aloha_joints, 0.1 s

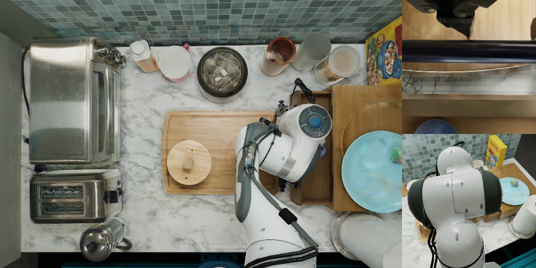R joints -4 20 -15 -120 8 138 66, 552 -186 77, -1 1 -100, 100 -1 -1, 58. Camera 507 22 1051, 4 4 -100, -1 -100 -4
[-0.070, 0.354, -0.265, -2.087, 0.137, 2.412, 1.160, 0.67]

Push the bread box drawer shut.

[-0.162, 0.427, -0.278, -1.988, 0.162, 2.399, 1.047, 0.67]
